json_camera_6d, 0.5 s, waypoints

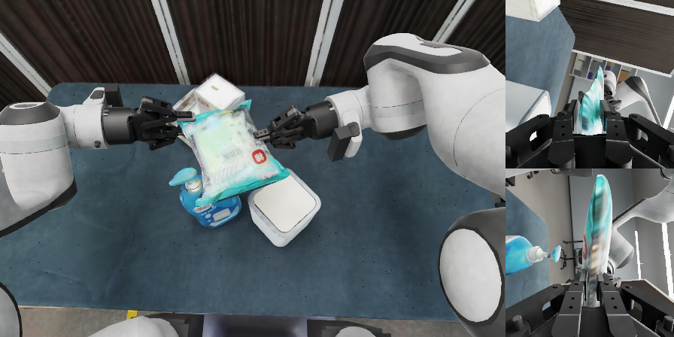R 15 -62 646, -96 28 -8, -6 -45 -89, 10. L -140 -95 665, 97 -7 22, 13 -62 -77, 28. Camera 892, -1 -39 -92
{"right": {"position": [0.015, -0.062, 0.646], "rotation": [0.290, 0.847, -0.445, -0.056, -0.449, -0.892], "gripper": 0.010}, "left": {"position": [-0.140, -0.095, 0.665], "rotation": [-0.191, -0.782, 0.593, 0.131, -0.619, -0.775], "gripper": 0.028}}

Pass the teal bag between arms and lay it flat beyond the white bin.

{"right": {"position": [0.048, -0.059, 0.650], "rotation": [0.288, 0.851, -0.439, -0.055, -0.442, -0.895], "gripper": 0.000}, "left": {"position": [-0.181, -0.092, 0.657], "rotation": [-0.192, -0.783, 0.591, 0.138, -0.618, -0.774], "gripper": 0.085}}
